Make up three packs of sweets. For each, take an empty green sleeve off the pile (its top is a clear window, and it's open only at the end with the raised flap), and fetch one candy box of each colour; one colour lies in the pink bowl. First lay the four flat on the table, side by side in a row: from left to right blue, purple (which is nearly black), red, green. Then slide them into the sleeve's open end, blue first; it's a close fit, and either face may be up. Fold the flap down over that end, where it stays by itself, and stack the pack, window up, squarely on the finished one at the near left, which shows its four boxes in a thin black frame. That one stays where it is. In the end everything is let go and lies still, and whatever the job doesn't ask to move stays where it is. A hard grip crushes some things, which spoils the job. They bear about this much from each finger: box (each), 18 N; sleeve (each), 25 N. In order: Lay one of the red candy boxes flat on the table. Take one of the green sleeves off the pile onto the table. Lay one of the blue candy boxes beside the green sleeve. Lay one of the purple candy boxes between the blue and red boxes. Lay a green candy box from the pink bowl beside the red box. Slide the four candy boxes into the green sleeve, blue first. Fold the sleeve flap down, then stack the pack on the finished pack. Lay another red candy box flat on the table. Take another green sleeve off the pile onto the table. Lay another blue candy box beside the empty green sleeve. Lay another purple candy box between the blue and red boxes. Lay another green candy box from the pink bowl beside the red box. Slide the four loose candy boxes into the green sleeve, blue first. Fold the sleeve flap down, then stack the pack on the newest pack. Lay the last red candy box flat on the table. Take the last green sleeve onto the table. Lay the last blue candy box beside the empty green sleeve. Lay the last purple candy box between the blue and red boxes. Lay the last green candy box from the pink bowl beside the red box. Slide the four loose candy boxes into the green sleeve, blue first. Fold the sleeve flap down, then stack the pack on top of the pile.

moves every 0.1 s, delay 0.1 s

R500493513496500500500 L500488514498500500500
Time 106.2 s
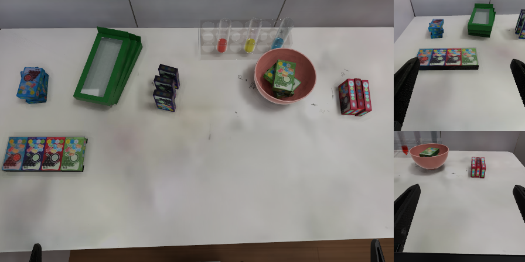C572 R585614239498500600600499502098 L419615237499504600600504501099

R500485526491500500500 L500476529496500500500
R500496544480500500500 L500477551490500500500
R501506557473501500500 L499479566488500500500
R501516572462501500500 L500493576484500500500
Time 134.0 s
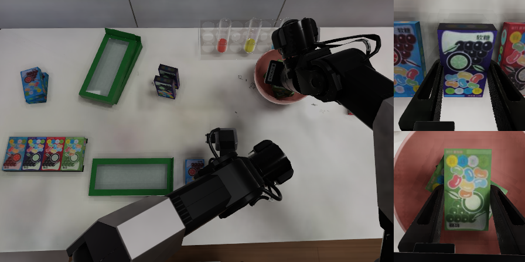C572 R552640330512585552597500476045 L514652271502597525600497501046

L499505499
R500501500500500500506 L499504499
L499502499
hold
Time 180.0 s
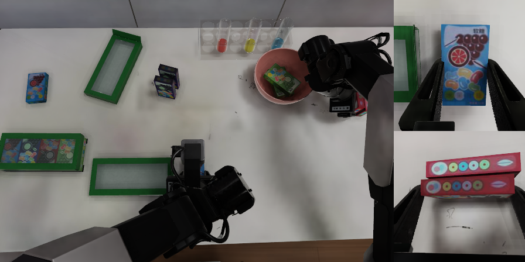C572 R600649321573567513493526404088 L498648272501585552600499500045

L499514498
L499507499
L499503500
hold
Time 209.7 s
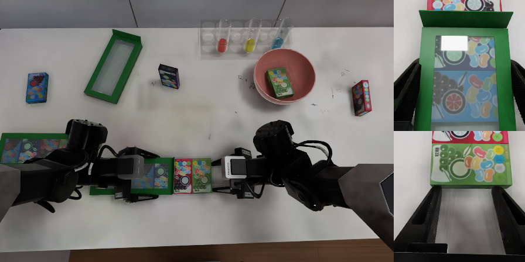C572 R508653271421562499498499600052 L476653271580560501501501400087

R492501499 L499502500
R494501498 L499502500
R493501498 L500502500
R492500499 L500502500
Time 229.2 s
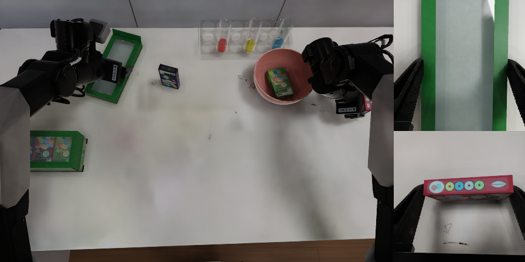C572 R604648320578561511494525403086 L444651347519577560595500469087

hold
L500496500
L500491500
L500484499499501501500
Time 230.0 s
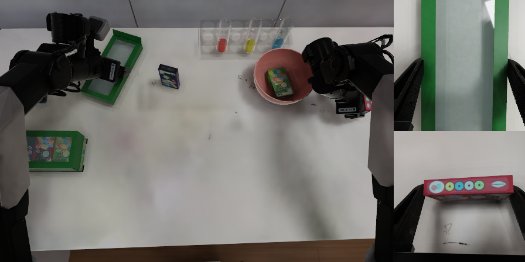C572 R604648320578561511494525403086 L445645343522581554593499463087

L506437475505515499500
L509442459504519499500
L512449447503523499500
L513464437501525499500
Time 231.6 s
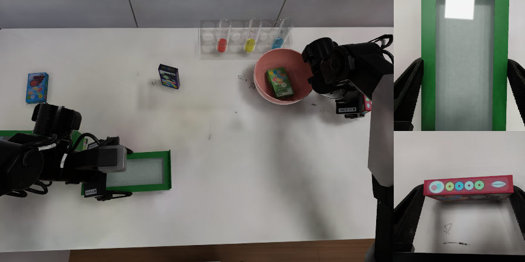C572 R604648320578561511494525403086 L463643271562579502505499400087

L501522498500503499500
L501514501
L501510501
L500505501
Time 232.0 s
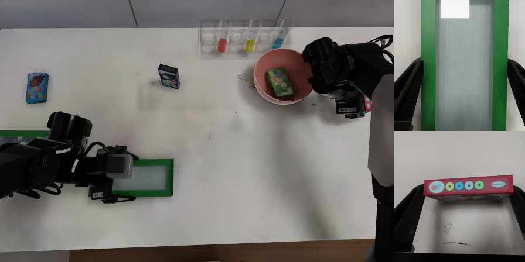C572 R604648320578561511494525403086 L463651270563578499500499400087

L500503501
L499503501
L499503501
L499503501
L500503500
L500503500
L499503501
L499503501500500501514
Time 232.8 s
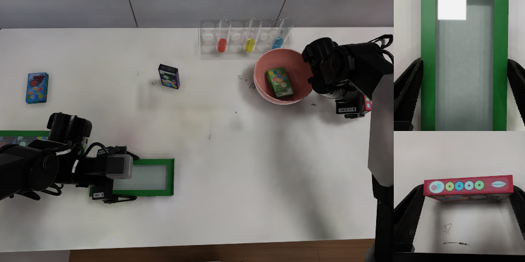C572 R604648320578561511494525403086 L463651270563577499500499400087

L499503501500500501512
L500500501501500501508
L500496502
L501493501
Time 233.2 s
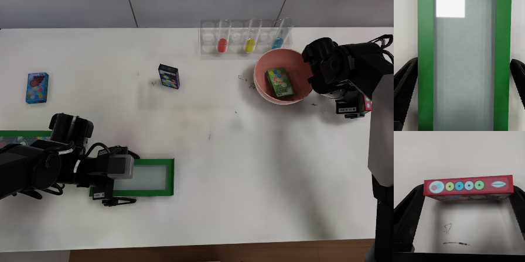C572 R604648320578561511494525403086 L463653270562578499500498400097

L501491501
L501486501
L501482502
L500478503
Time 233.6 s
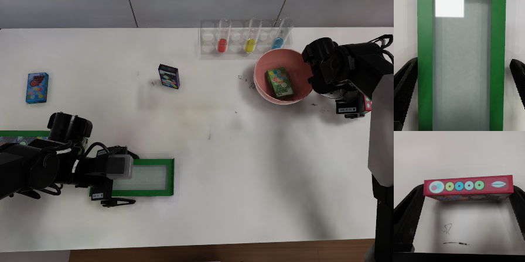C572 R604648320578561511494525403086 L463650269562578498500497400097

L500475503501499499500
L492472510501493500500
L484470517501489501500
L470471529502482501495
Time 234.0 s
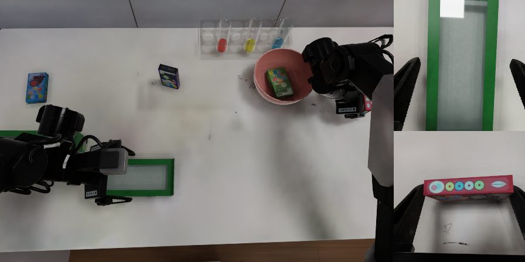C572 R604648320578561511494525403086 L461641272561579501507496400097

L461474537501475501495
L451479544501467502491
L447482547501463503491
L446485548501461503491
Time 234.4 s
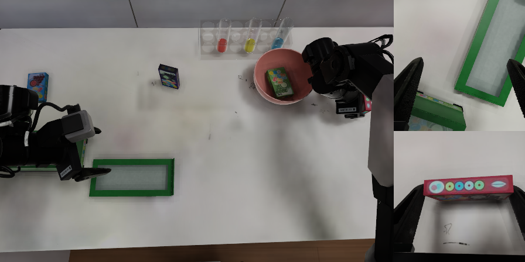C572 R604648320578561511494525403086 L446635285555581521543495410089

L446488548501460503491
L447492547501460503491
L447496546500460502491
L450499543500465502491
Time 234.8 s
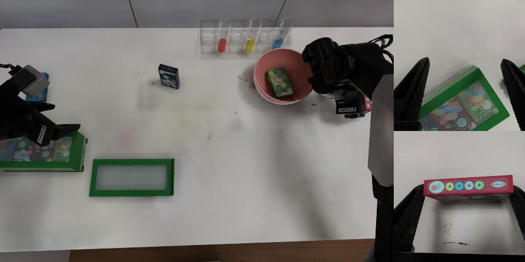C572 R604648320578561511494525403086 L424631303531583546586496449076

L453500542500468503491
L458502538500473502491
L463504534500479501494
L467507528499483501500
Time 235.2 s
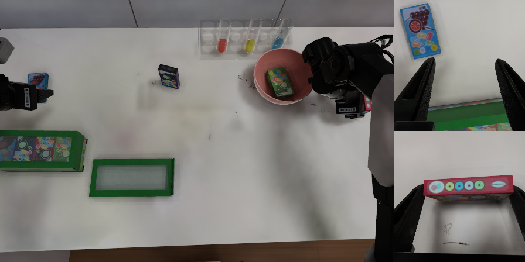C572 R604648320578561511494525403086 L406632318507584554599499489065

L471509525499486501500
L480512518500491501500
L486514513500494501500
L492512507500496500500
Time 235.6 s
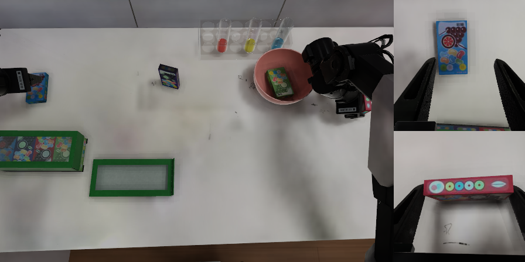C572 R604648320578561511494525403086 L396637327496585552600500507063

L495509504
L497503502
hold
hold
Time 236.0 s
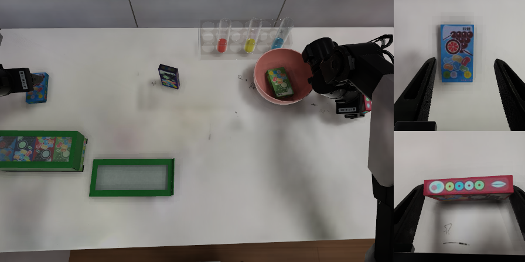C572 R604648320578561511494525403086 L395640328496585552600500509063

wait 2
L497507502
L494515504
L494525503500500500500
L495529502
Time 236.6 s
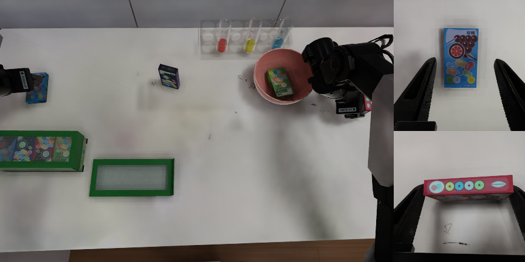C572 R604648320578561511494525403086 L393644330494584554600500510063

L498525500
L499521500
L500514500500500500495
L501510499500500500495
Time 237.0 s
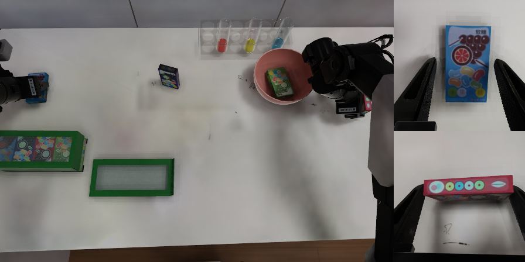C572 R604648320578561511494525403086 L392651330495584554599500510062

L501505499500500500491
L501502499500500500491
L501501500500500500491
L501501500500501500491
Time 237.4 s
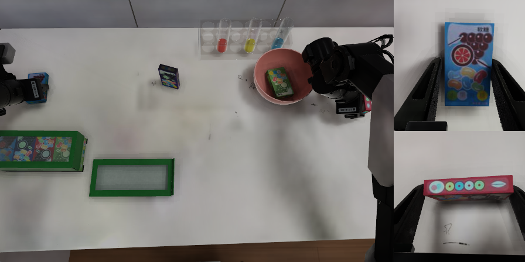C572 R604648320578561511494525403086 L392653330494584554599500510051

L501500500500501500491
L501500500499500500494
hold
hold
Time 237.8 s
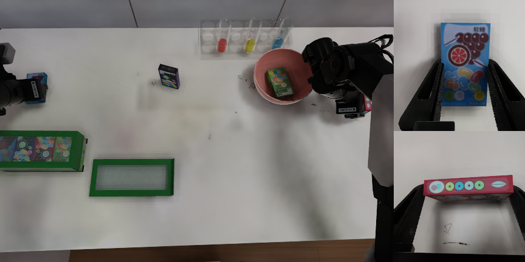C572 R604648320578561511494525403086 L392653330495584554599500510045

hold
L500501499500500500506
L500496499
L500490500
L502483499
L503477499
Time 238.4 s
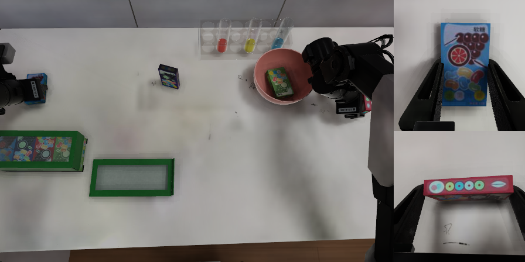C572 R604648320578561511494525403086 L393653329495585552599500510045

L513470495
L523467491
L540470482502502500500
L549475475
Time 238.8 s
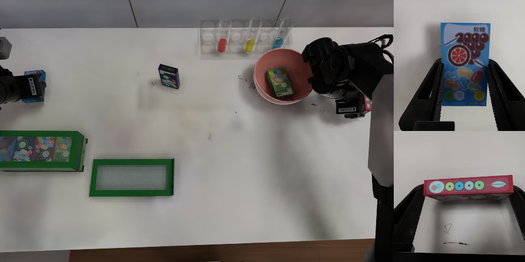C572 R604648320578561511494525403086 L400643325494585552599500511045

L558479469501503500500
L563481467501504500500
L565484466501504500500
L565487466502504500500
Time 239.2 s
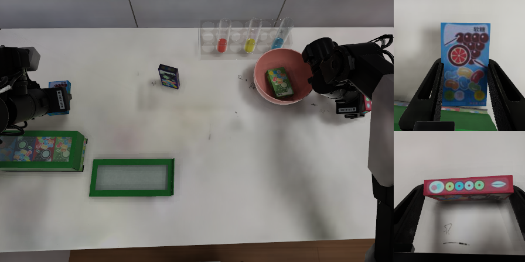C572 R604648320578561511494525403086 L420638314495586551600500509045

L566491466502504500500
L566493465501504500500
L566495465501505500500
L565496464500505500500
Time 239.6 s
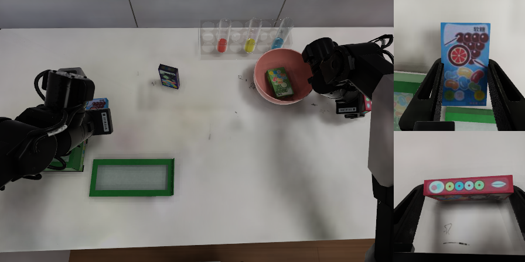C572 R604648320578561511494525403086 L445636302496585552600500507045

L565499464500505499500
L565501465500505499500
L561503468501504500500
L557506469500504500500
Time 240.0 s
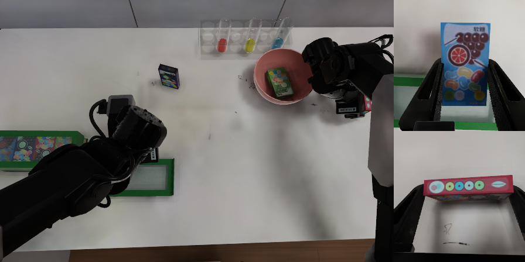C572 R604648320578561511494525403086 L469636288498585552600500504045

L550508473500504500500
L545508476
L537511480
L532512482
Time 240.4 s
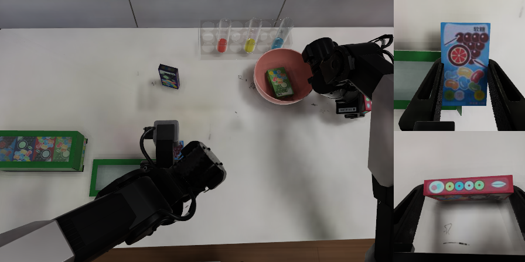C572 R604648320578561511494525403086 L489641277499586552600500501045

L523514487
L518515490
L510512495
L505510497
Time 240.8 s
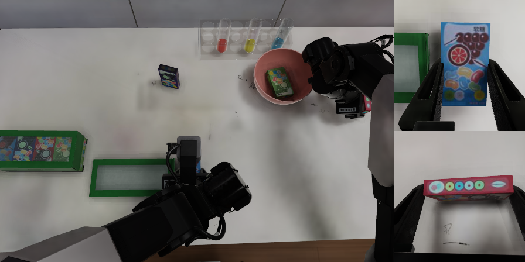C572 R604648320578561511494525403086 L496646273499586551600501501045

L502504499
hold
hold
hold
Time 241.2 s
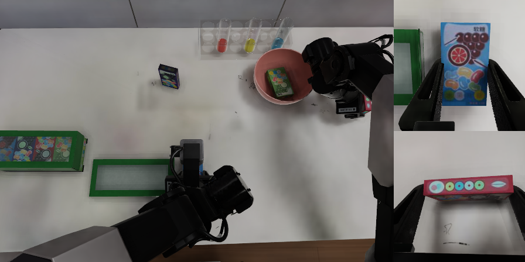C572 R604648320578561511494525403086 L496648273499586552600500500045

hold
L503506497
L505513493500500499500
L503515494
L501514497
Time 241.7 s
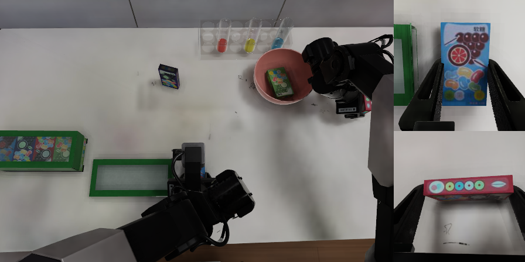C572 R604648320578561511494525403086 L498651271500585552600499500045

L500507499
L500503499
hold
hold
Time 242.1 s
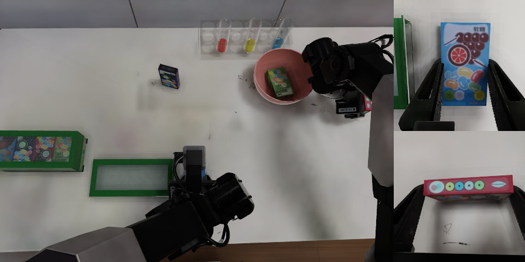C572 R604648320578561511494525403086 L498653271500586552600499500045

R498496499 L500500500499500500514
R496491497 L500500500499500500512
R492485495501500502500 L500500500500500500507
R489482494501499504500 L500500500
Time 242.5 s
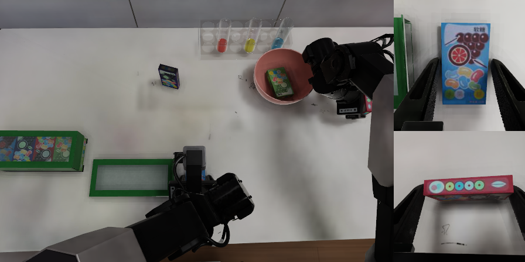C572 R604647318578562509493524403086 L498653271500586552600500500056

R478479488502499508500 L499496500
R469480482502499512500 L500492500
R456481473501497519500 L500487501
R448482468502497524500 L501483501
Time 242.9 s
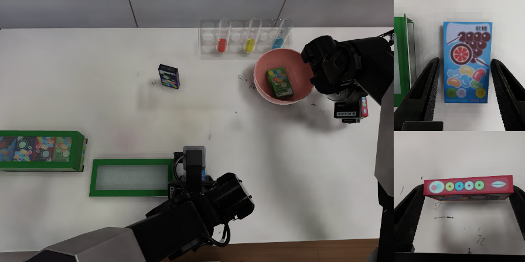C572 R595643312568573509489522403086 L497652271499586551600501500056

R442482464503497530500 L500476504502501498500
R438483462504496536500 L500470506505502498500
R439485460505497538500 L493466519509503498506
R440486460505497538500 L487465530513505497506
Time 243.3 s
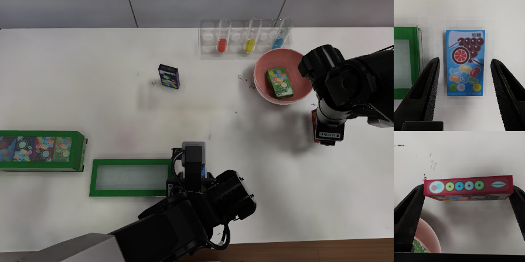C572 R571641298527596510483515403086 L497644272501584554600500498057

R445489461504497534500 L478468548519506495500
R448493463503497531500 L471474557524507495500
R454497467503497526500 L468484560525506495500
R459501470503498522500 L468491558524507495500
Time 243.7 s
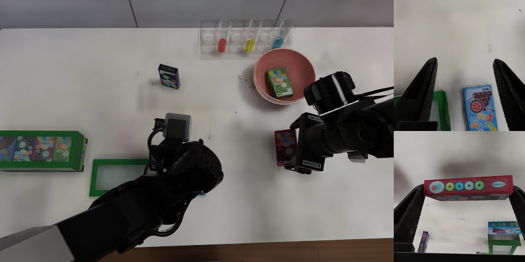C572 R547641282475596512479507402086 L490631295515561578599497483061

R465504474502498517500 L471498552520506496500
R470507476501497513500 L473503548517504498500
R476510482501498509500 L480510542512503499500
R482513485501498507500 L483512537510502499500
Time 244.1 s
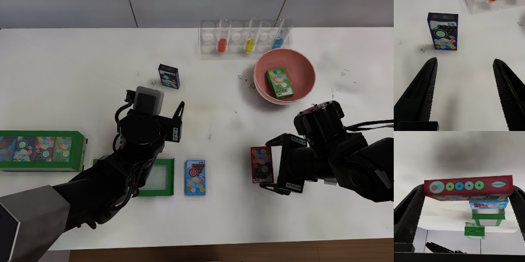C572 R536643275457589514479505402086 L482629312525540588596498474061

R489512491500498504500 L490513529507502500500
R495511494 L494514523504501500500
R498507498 L498512516
R499504498 L500507512
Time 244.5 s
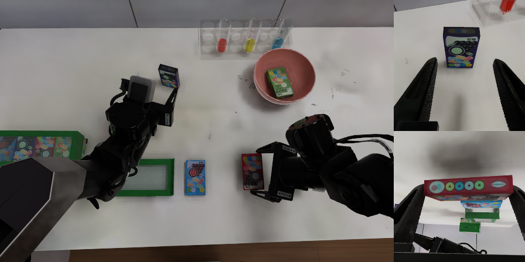C572 R532647272453587514480505402086 L479635322528533590596500471061

R499502499 L501503506
L500499503
L500498502
L500497501
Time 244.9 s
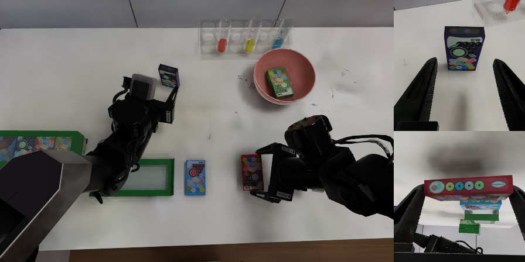C572 R532647272453587514480505402086 L479636324528532591596500471061

L499498501
L499498501
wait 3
R499506497500502500500 L502505506
R497512494500504500500 L504511511501499500500
R498513494 L505518515
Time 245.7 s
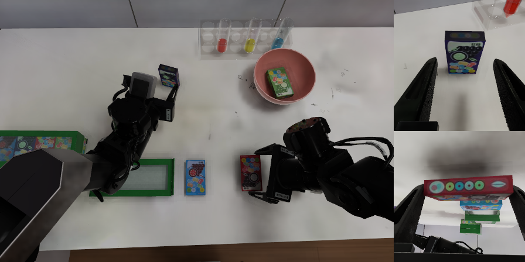C572 R531649272452587515478504403086 L479636326528531591596500471061

R499511496 L505522516500500500500
R501506499 L504518515
R501503499 L503515513
L503510509500500500495
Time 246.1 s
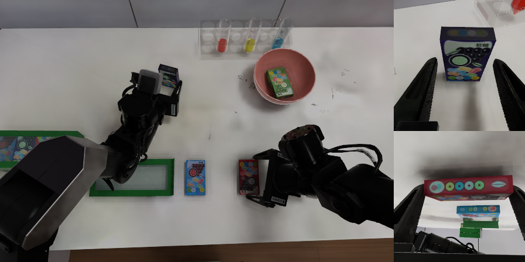C572 R531652270453587515477504403086 L481643331527530591596500471061

L502507507500500500495
L501504503500500500491
L500503501500500500491
L500502500500500501491
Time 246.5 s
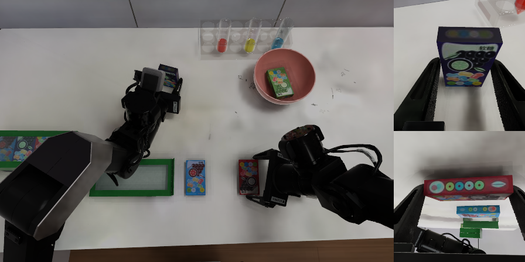C572 R531652270453587515477504403086 L482645334527530591596500471053

L500502500500500501491
L500502500500500500492
L500502500500500500495
L500502500
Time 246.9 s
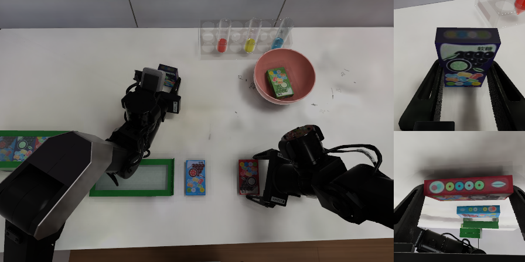C572 R531652270453587515477504403086 L482645334528530591596500471045

L500502500
L500502500499500500506
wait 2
R501502501500500500509 L499497497
R502505501 L498493495
R502504500500500500514 L498486490498499500500
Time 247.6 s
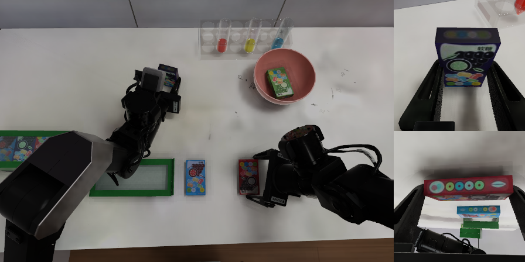C572 R531652270453587515477504403086 L482645334527530591596500471045

R501503499499500500513 L499482486497499500500
R501501500500500500507 L505477477495499500500
R500499501 L512475469492498501500
R500495501 L521477458486497501500
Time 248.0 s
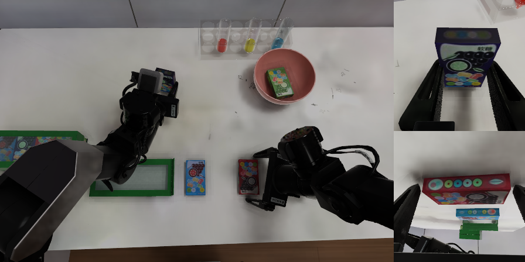C572 R531653270453587515477504403098 L481642327524538589597500474045

R500492501 L526479452482496501500
R500487501 L529480453480496502500
R499482502 L529482455480496502500
R500475504503496499500 L529485457480496502500
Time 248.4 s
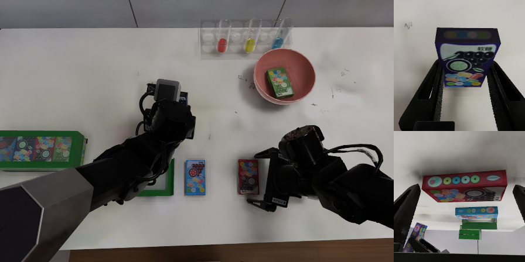C572 R531651269454588513477503403098 L489639309515564575599497483045

R501471506505491497500 L529488457480496502500
R504465518509482493495 L530491458479496502500
R508461529512475489495 L530498456478496503500
R511466539514472487491 L529501458480496502500
